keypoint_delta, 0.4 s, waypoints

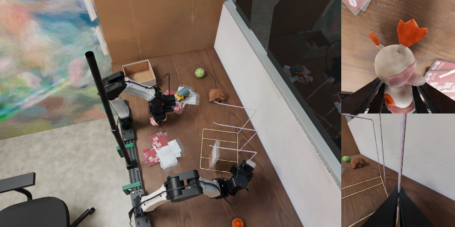R 384 1092 388, 60 16 78, 79 1 -61, 3. L -77 1199 697, -2 100 -1, 46 0 -89, 43. Camera 1240, 0 85 52, 100 0 0

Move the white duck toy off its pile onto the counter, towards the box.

R500500500503500497496500503 L498513504497500511506499491
